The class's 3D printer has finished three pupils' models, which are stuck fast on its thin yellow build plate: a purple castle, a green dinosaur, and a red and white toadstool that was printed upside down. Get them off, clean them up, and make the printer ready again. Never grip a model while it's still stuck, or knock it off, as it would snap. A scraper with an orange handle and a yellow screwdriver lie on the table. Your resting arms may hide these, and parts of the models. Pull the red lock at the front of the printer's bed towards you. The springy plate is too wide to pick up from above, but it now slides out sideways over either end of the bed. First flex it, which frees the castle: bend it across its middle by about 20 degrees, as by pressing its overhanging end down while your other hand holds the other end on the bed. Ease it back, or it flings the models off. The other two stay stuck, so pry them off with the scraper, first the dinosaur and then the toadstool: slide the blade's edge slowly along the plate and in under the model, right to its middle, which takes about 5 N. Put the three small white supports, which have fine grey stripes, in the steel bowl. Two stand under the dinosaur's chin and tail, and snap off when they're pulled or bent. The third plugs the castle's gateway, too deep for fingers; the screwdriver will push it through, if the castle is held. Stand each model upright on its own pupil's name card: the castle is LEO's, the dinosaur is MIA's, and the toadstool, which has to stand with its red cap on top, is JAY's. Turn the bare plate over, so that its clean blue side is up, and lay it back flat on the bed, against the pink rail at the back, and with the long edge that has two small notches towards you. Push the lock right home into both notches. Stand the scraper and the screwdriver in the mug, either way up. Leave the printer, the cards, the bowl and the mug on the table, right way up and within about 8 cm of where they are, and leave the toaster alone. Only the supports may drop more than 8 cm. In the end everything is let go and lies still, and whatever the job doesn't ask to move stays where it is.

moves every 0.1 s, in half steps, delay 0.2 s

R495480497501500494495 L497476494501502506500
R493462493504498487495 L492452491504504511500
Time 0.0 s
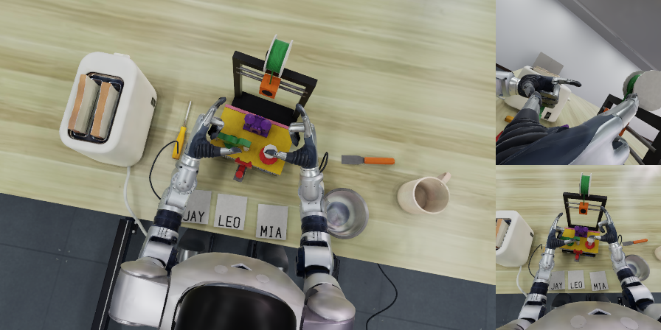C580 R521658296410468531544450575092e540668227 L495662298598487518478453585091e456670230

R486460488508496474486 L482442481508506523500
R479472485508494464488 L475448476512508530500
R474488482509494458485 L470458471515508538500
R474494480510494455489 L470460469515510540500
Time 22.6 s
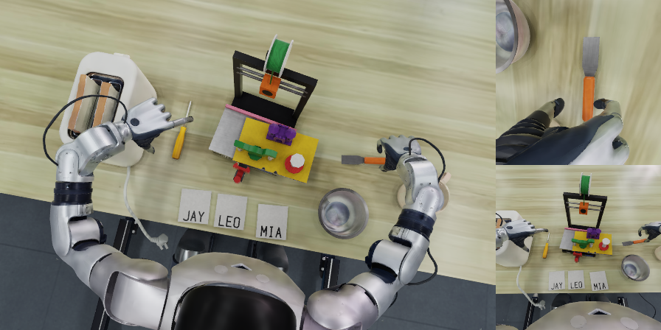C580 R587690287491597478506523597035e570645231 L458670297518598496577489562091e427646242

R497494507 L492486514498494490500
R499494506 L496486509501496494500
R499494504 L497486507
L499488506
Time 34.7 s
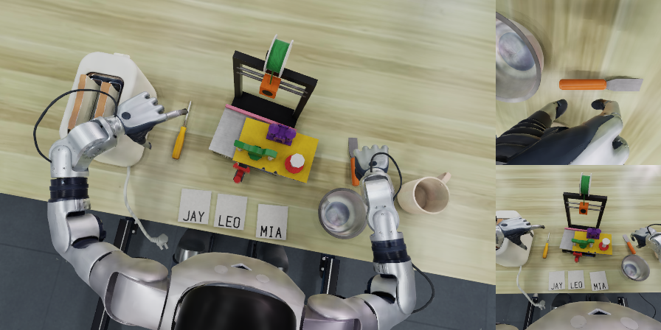C580 R573688281516598487497514599029e571650217 L457668299524597495574485566091e427645244

R500494500500454498500
R500494500500454498500
R502494500498454498500
R504496499497452496500
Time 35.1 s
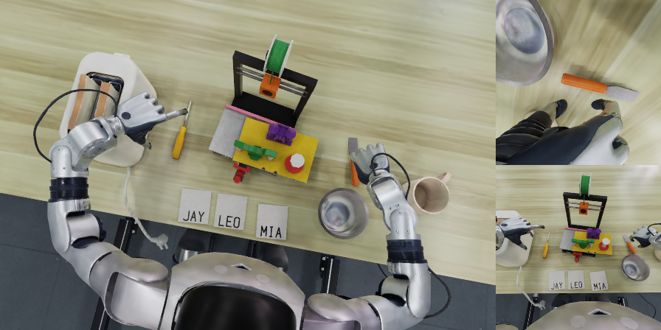C580 R573688280520597490469516594029e574645217 L457668299524597495574485566091e427645244

R506498497497454496500
R505500495495454497500
R507500495495454497500
R507500493494454499500
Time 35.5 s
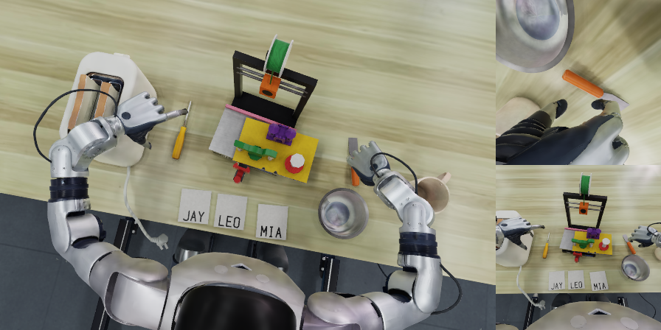C580 R573688280524597495443518580029e575641221 L457668299524597495574485566091e427645244

R508504490493456497500
R510504490493456497500
R508504490493456497500
R509504492493456497500
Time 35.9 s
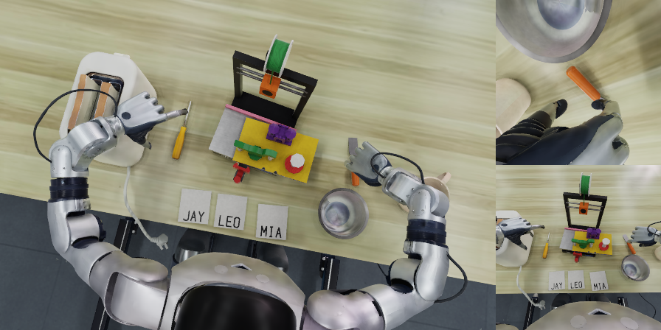C580 R573688280526597500423521560029e575637227 L457668299524597495574485566091e427645244

R507504493493456497500
R507504493493456497500
R509504494493456497500
R509502494495472497500
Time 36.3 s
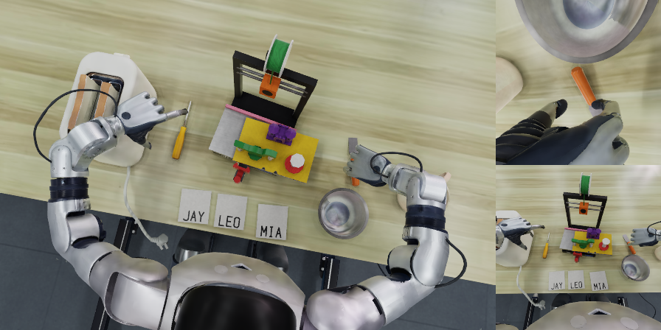C580 R573688279526596504409523535029e573634232 L457668299524597495574485566091e427645244

R511502494498488498500
R507500495
R507496503
R505494505
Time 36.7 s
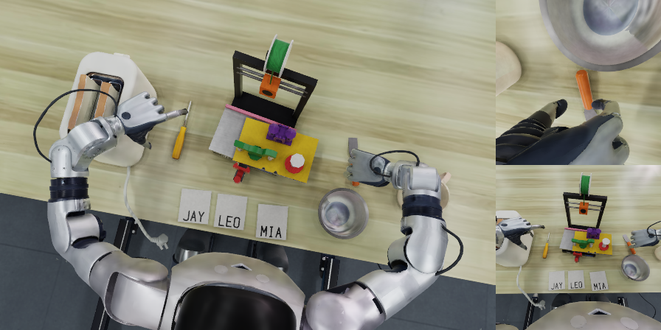C580 R573689278526596505406525522030e572632236 L457668299524597495574485566091e427645244

R505494505
R503494506
R501492506
R503492506
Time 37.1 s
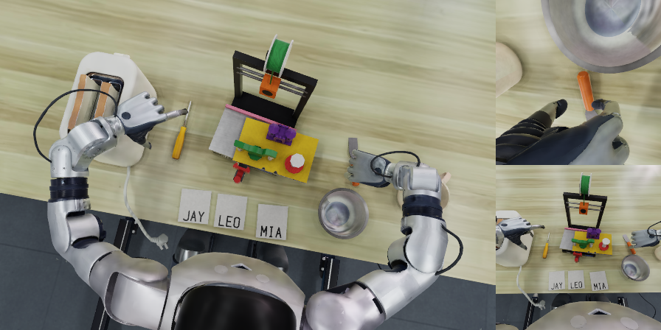C580 R573689278527596505406525522030e572633236 L457668299524597495574485566091e427645244

R503494506
R503492506
R503492506
R503492506
R503512506
R503528506
R507534505
R509520503
R509516503
R506516501
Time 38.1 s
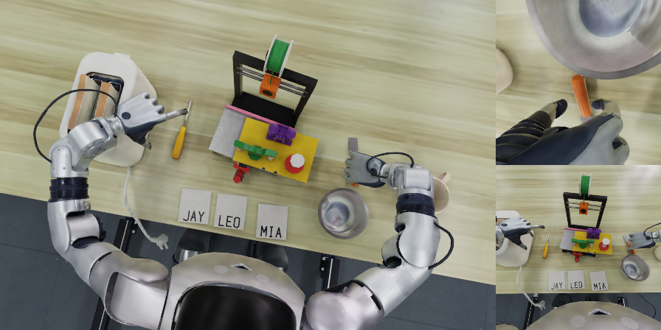C580 R573695279526596506405524522030e570635237 L457668299524597495574485566091e427645244

R507516503
R508514501
R508508501
R506508501e496494509
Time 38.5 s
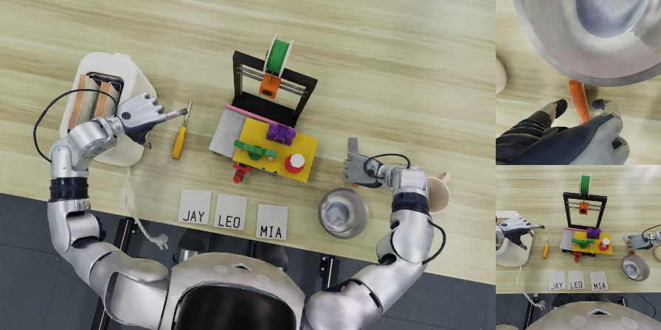C580 R573698279526596506405524522030e569637238 L457668299524597495574485566091e427645244

R504510501e494494511
R505512505
R507508503
R509498504
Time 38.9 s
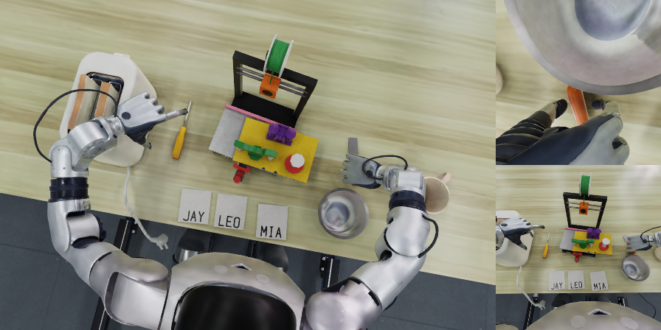C580 R573701278526596505405525521030e568637240 L457668299524597495574485566091e427645244

R505496503504504499469
R507496503502504500469
R505496503502502500486
R505494505502502500486
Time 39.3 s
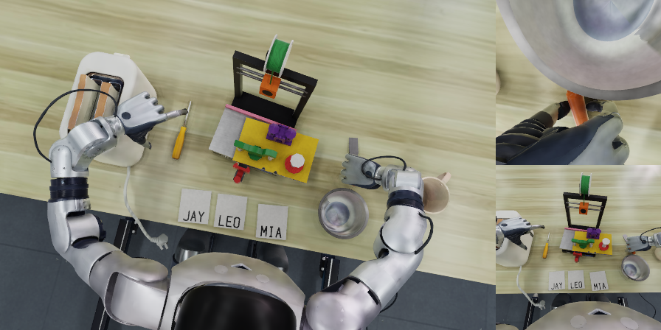C580 R573701278527596506406525522018e567638240 L457668299524597495574485566091e427645244

R505494503502502500486
R505494503
R505494503
R505494503
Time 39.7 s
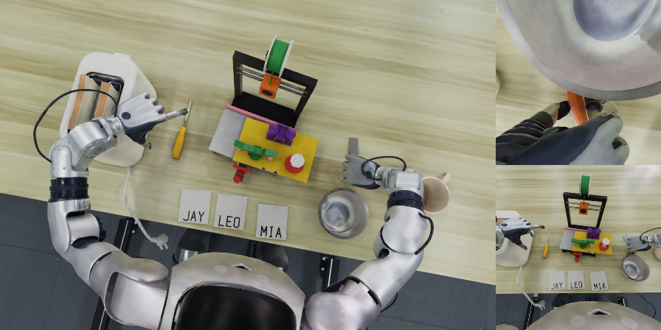C580 R573701278527596506406525521018e567638240 L457668299524597495574485566091e427645244

R505494505
R505494505
R505494505
R505494503
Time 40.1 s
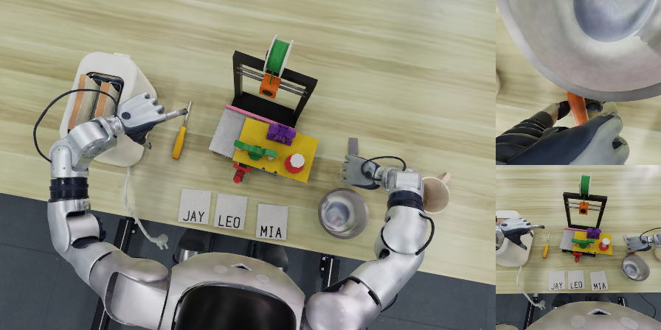C580 R573701278527596506406525521018e567638240 L457668299524597495574485566091e427645244

R505494505
R505496505
R505496505
R505494503
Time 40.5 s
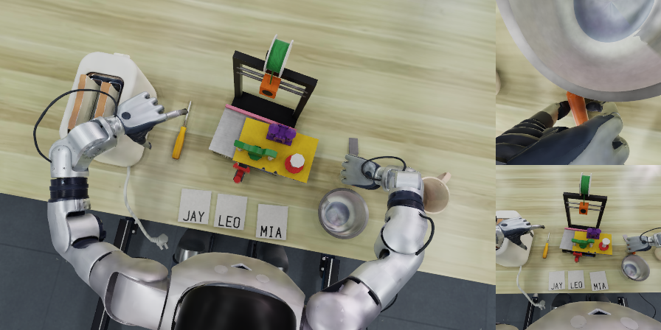C580 R573701278527596506406525521018e567638240 L457668299524597495574485566091e427645244

R505494503
R505494503
R505494505
R505494505
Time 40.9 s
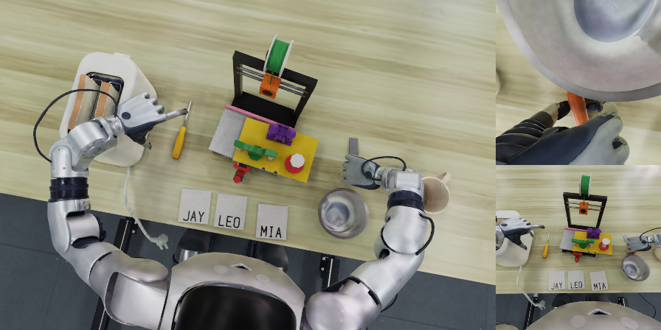C580 R573701278527596506406525521018e568637240 L457668299524597495574485566091e427645244

R505462505
R505430505
R493398505507502503490
R483388505509500504490
R476376504513500506490
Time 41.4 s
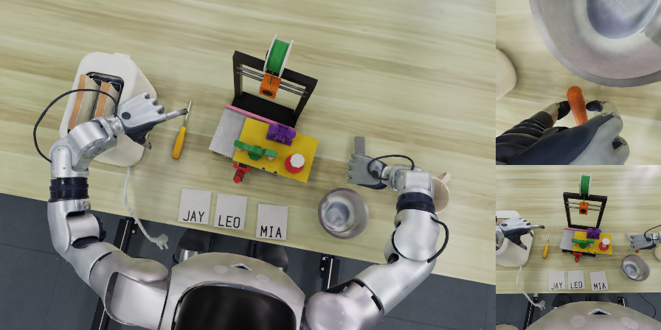C580 R575692278529596506406527523018e571631236 L457668299524597495574485566091e427645244

R472372505517500505490
R464376500517502505490
R455384498515500505490
R434406494511502506490
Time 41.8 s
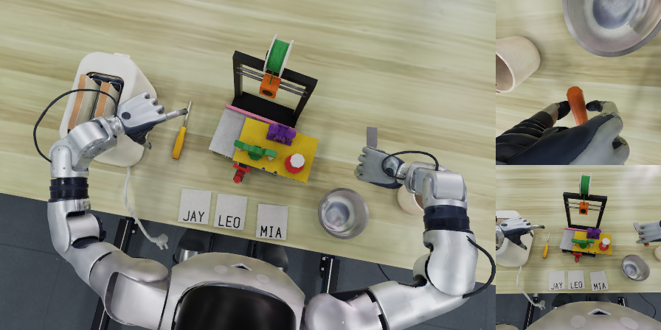C580 R573670277530595513407526526018e576619229 L457668299524597495574485566091e427645244

R421424488509504506490
R408450484505504507490
R406466486503504508490
R406476488501504508490
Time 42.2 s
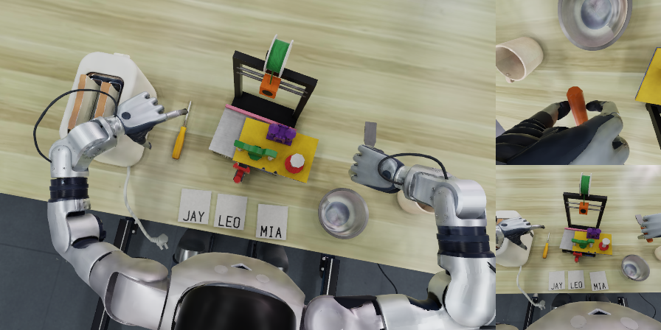C580 R562659274530594515408525529018e577614223 L457668299524597495574485566091e427645244

R408480488501506508490
R412486485501508506490
R414488483501508506490
R439488491501506506490
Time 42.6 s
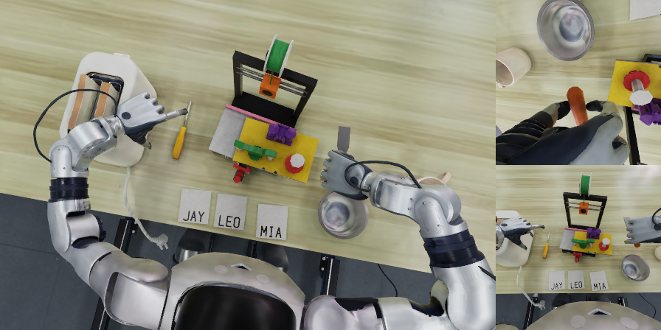C580 R547657271530595513408525530018e577613222 L457668299524597495574485566091e427645244

R437488491499506506490
R431490492499508504490
R416490487499508506490
R444490492501508506490
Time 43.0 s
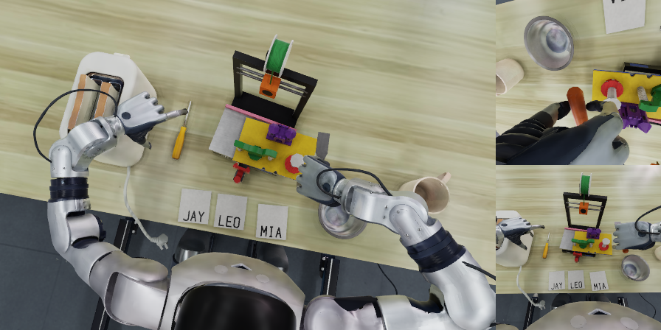C580 R535657268529595511408525532018e576613224 L457668299524597495574485566091e427645244

R444490492501508504490
R435490491500510502490
R418490486499508504490
R448490493501510504490
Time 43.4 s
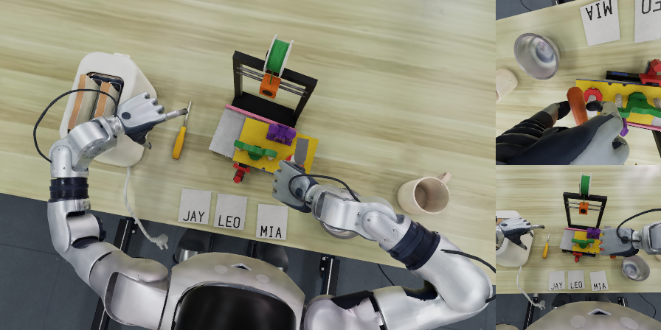C580 R523657265529595508409525533018e574614231 L457668299524597495574485566091e427645244

R448496495501512504490
R440502495499512504490
R427504491499510504490
R440520497497516505490
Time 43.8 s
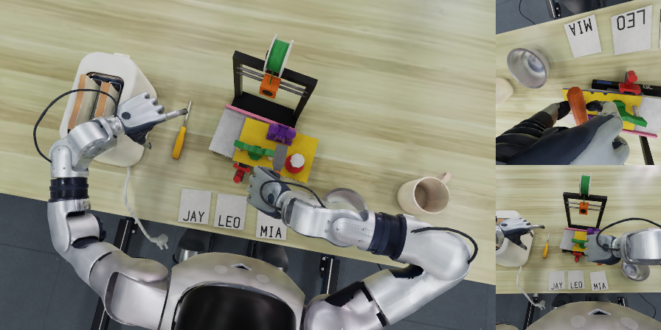C580 R514657262529596505410525536018e569615240 L457668299524597495574485566091e427645244

R447534499497516505490e444548551
R458536504497516505490e456552536
R473534509499514504490
R487532517499512504490
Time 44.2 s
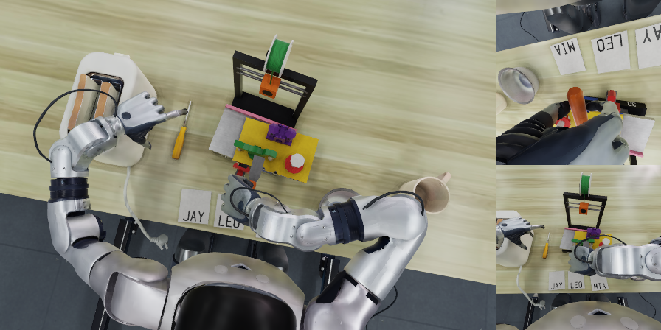C580 R502664257529596496412528538018e558622251 L457668299524597495574485566091e427645244

R490532514499510504490
R488526512501506506490
R488518510501504506490
R490512510501504506490
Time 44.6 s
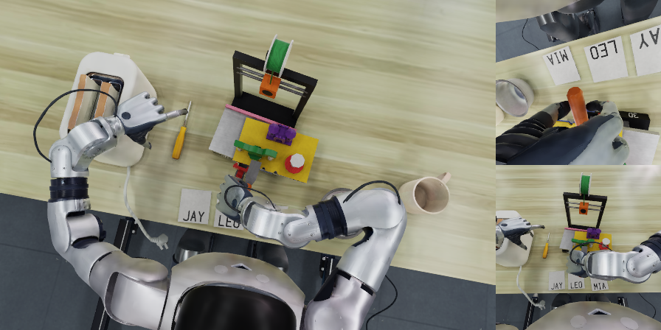C580 R500671258528596492414529542018e555627253 L457668299524597495574485566091e427645244

R490510510503504506490
R489510508503504506490
R490510510503504506490
R490508510501504506490
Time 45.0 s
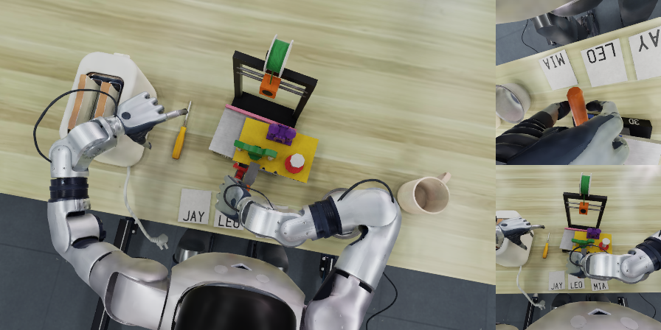C580 R500674258528595489415530543018e554630253 L457668299524597495574485566091e427645244

R490502510
R492498510505502505490e500514498
R492494510505500503490e500512498
R492492510505500503490
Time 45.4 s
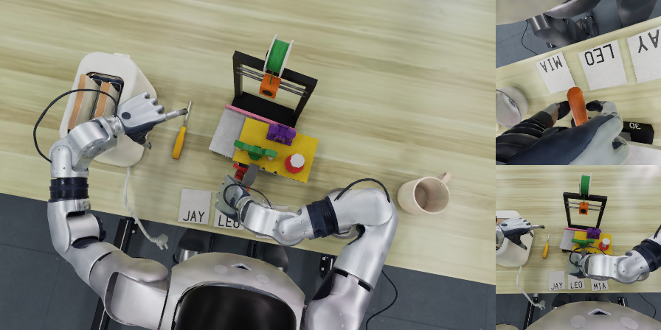C580 R499677258527595487415530544018e554632253 L457668299524597495574485566091e427645244

R490488512507500505490
R492490510505500507490
R492490510505500507490
R491490508505500505490
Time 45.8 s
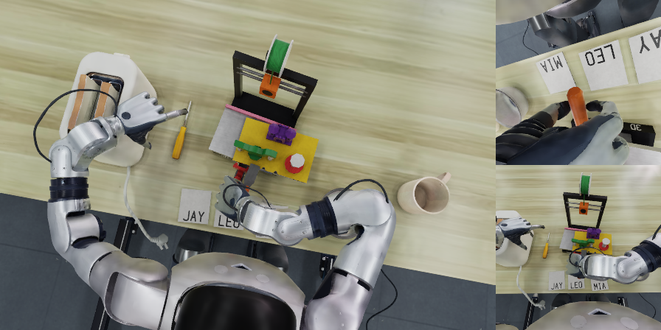C580 R500677258528595488416531544018e554633253 L457668299524597495574485566091e427645244

R489490508505500505490
R490490510505502505490
R492490510505502505490
R492490510505502505490
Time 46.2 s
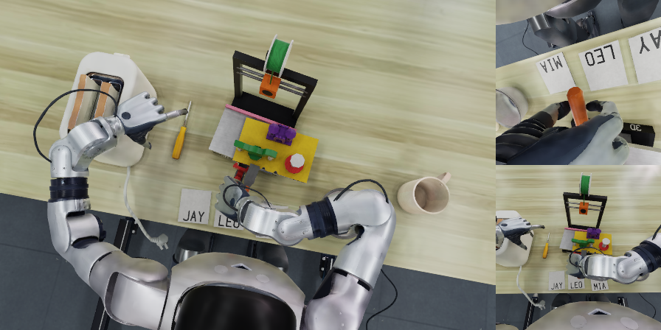C580 R499677258528595488415531544018e554633253 L457668299524597495574485566091e427645244

R492490510505500505490
R492490510505500505490
R492490510505500505490
R492490510505500507490
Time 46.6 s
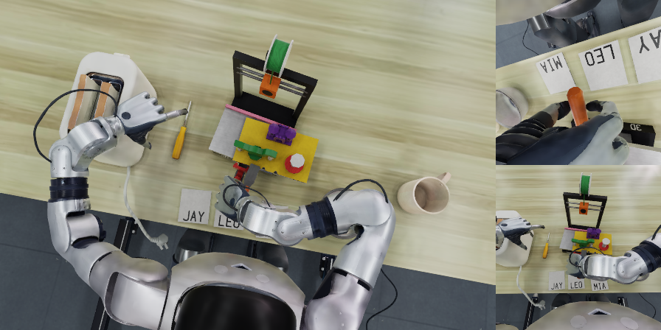C580 R499677258528595488416531544018e554633253 L457668299524597495574485566091e427645244

R492490510505500507490
R492490510505500505490
R492490510505500505490
R492490510505500505490
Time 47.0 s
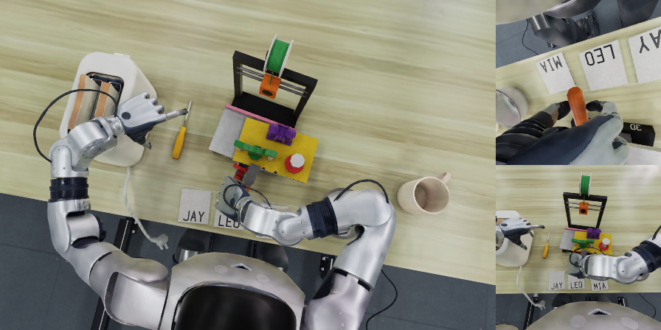C580 R499677258528595488415530544018e554633253 L457668299524597495574485566091e427645244

R492490510505502505490
R492490510505502505490
R492490510505502505490
R492490510505500505490
R492490510505500505490
R492490510505500505490
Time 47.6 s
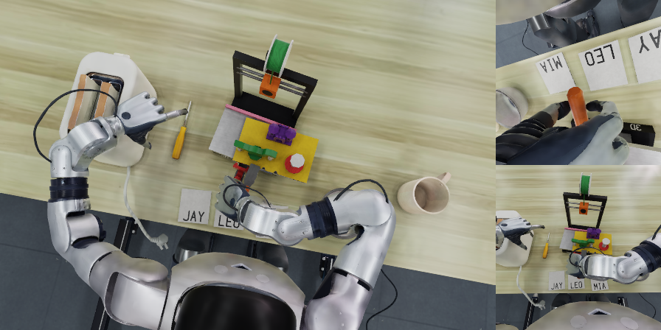C580 R499677258528595488415531544018e554633253 L457668299524597495574485566091e427645244

R492490510505500505490
R492490510505500505490
R494490509505500505490
R493492507505500505490
R493492507505502505490
R493492507
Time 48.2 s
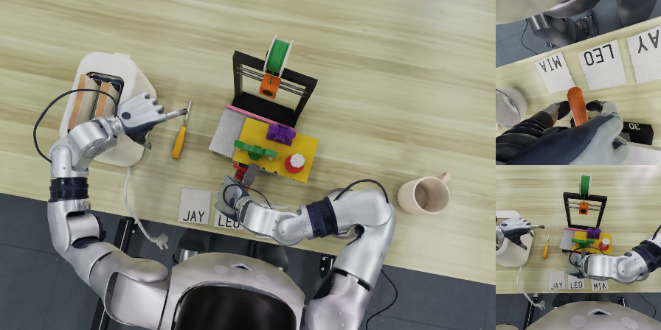C580 R499677258527595488415530544018e554633253 L457668299524597495574485566091e427645244

R493494505
R494494503
R494494503
R494494503
